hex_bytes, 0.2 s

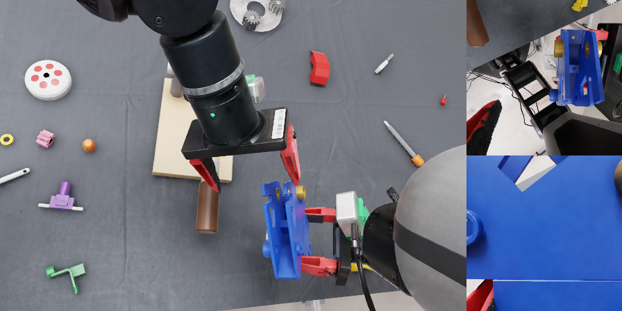R 197 478 56, -91 38 14, 27 33 90, 64. L 117 383 110, 50 76 -42, 83 -56 -2, 91. Camera 700, 22 92 33, 97 -24 0

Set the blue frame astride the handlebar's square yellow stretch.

800800800800800800BDC85984E85A7B77F1804000
